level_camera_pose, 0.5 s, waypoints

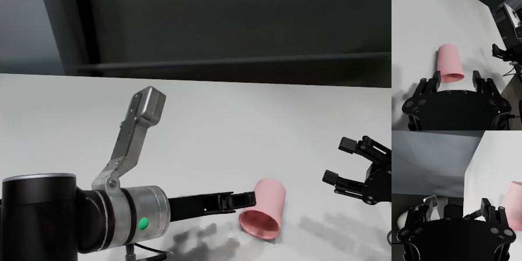R 213 321 271, -86 3 50, 7 100 5, 66. L 69 376 244, 75 49 45, 65 -67 -36, 49. Camera 483, 3 70 71, 100 -5 0
R553580318414503550507600505066 L517594311575549545565433464049

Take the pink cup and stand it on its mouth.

R553580318414503550506600504066 L519605308550557566585485449050
